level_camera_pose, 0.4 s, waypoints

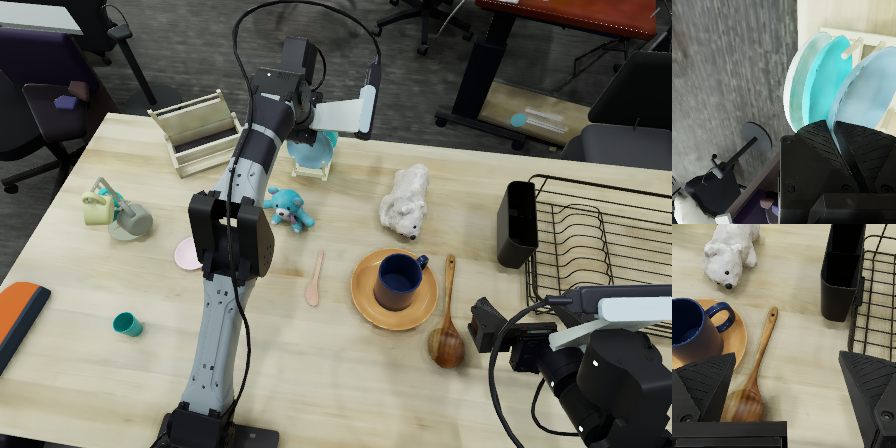R 275 558 202, -3 50 86, 100 0 4, 92. L -55 630 625, 12 84 53, -19 54 -82, 6. Camera 758, 0 86 51, 100 0 0
R569640301497550586600500504092 L486657406512584553481554418006

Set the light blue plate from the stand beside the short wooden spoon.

R569639301497551586600500504093 L486642405514578561482562424000
